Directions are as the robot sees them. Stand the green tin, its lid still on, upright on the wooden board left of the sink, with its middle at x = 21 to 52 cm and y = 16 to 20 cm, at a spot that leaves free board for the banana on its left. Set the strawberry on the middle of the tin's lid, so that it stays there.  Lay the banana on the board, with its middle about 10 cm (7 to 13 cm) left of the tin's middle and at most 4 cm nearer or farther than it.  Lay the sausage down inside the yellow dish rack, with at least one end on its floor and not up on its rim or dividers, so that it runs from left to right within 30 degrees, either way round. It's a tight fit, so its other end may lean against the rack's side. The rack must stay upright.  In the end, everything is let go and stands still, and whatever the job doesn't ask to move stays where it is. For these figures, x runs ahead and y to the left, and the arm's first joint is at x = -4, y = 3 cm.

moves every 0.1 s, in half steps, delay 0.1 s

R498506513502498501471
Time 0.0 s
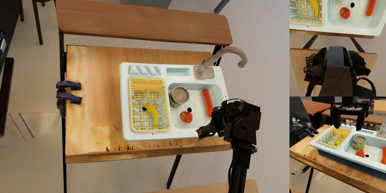C565 R584636276506600493402505482052

R499516526502496501471
R502532547502496501484
R504544565501496503500
R504560587501490506500
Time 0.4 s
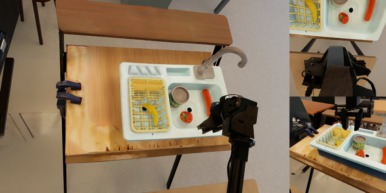C565 R585641284506600495402505480023

R504572602503486507500
R504578602502484508500
R506576600502484508500
R506568585501488506500
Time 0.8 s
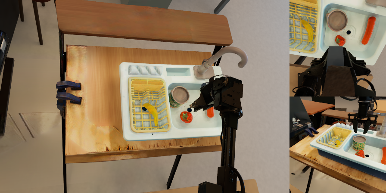C565 R586653304501600499404501470023

R506560574499492504500
R503548557498494503500
R501542542496496502500
R499530526
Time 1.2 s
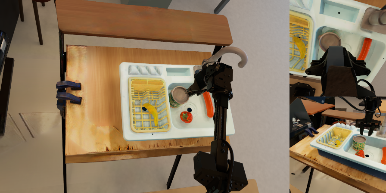C565 R587662317500600501406500467023

R501520517
R501514510
R499508502
R498506499
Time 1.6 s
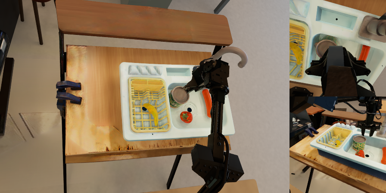C565 R587663319500600501406500466023

R498506499
R498506499
R498506499
R498504499
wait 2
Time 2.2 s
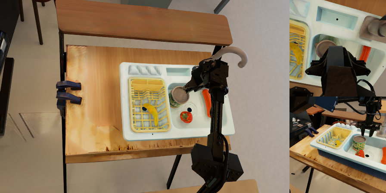C565 R587664319499600500406500466023

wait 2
R501516498
R503528499
R499534497
R498534499500498500500
R498526499
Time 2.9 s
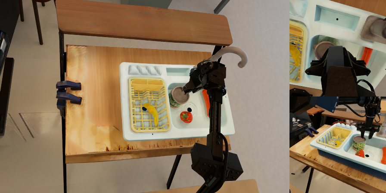C565 R587669319499600500406500465023

R498522499
R500518500
R501516498
R500512500502502501477
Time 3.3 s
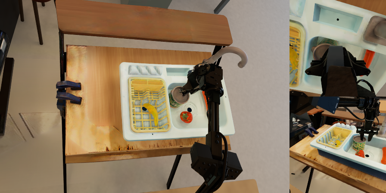C565 R587671320499600500406500465023

R500508500502500501477
R504510498500502500491
R504508498498502499492
R504508498498500499492
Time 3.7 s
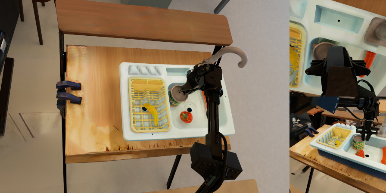C565 R586671320499600501406499465009

R503510495498500499492
R504506498
R503504499
R501506498
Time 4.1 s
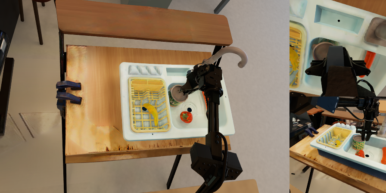C565 R586671320499600501406499465009

R501504498
R500504500
R501504498
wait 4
R500480500502500501492
R499460502
R499436502
R499416502
R500406507508500498492
R498412506508500498492
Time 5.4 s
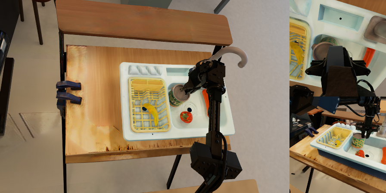C565 R586662319497600497407496464009

R497438505
R499458504504498501492
R500472500
R499474502
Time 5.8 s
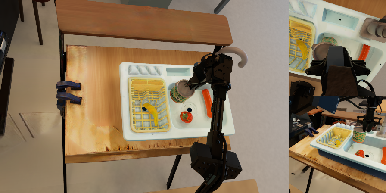C565 R586658320498600498407497464009

R500474500
R497474501
R499482502
R500490500
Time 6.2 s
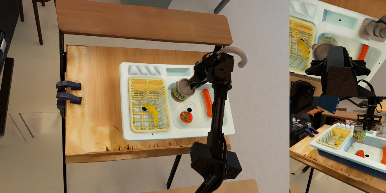C565 R586656320498600498407497464009

R501494498
R500494500
R500494500
hold
hold
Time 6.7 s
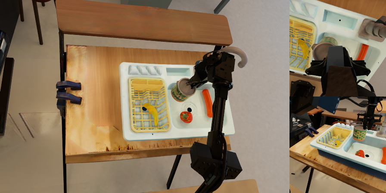C565 R586656320498600498407497464009

hold
R489488495500498500492
R476478489500496500492
R451466477500488500492
R426462467500482500492
R395478456501468498492
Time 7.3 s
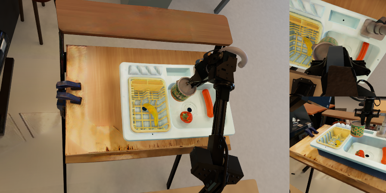C565 R576648315497600499411497455009

R377494450502456497492
R365500446504444498492
R364500445502436497492
R367500443502438497492
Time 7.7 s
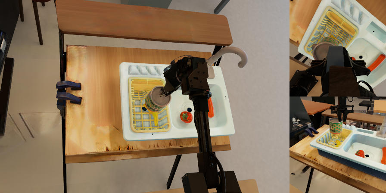C565 R553647305497600499430497428009

R369502444501440498492
R383502448501454498492
R395504456502468497492
R425536469501476496492
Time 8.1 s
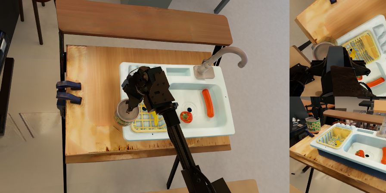C565 R529647295498600498458498409009

R445564478499482497492
R476590486498490496492
R494600494
R508598498496502495492
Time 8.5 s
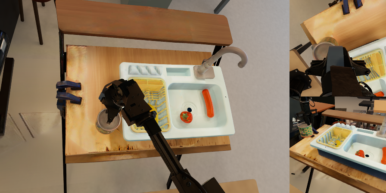C565 R521662292497600500466499406009

R515590503496504495492
R512570501
R508556498
R507542500
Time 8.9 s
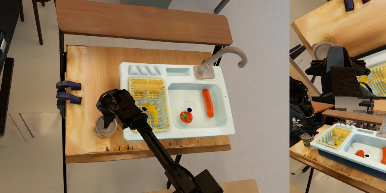C565 R521673292498600500466499406009

R507532500
R507524500
R507518500
R507514500499502497514
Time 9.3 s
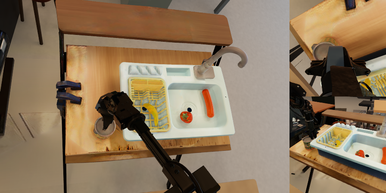C565 R521676292498600499466499406009

R506510499501502498511
R506510499501502498508
R507510500
R507510500
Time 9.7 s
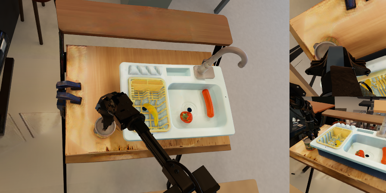C565 R521676292498600500465499406019

R506506499
R503504499
hold
hold
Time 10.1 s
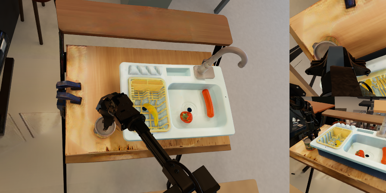C565 R522677292499600500465499406019

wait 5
R499480502
R498458506503500502500
R499430504
R501410503
R513404506506502502533
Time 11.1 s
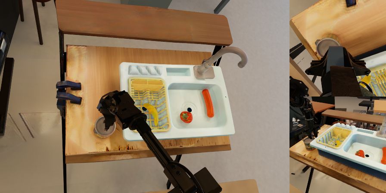C565 R522669291500600498464498407019

R529412507504502501533
R567446508501504503519
R597476509501506506500
R625490511501514503500
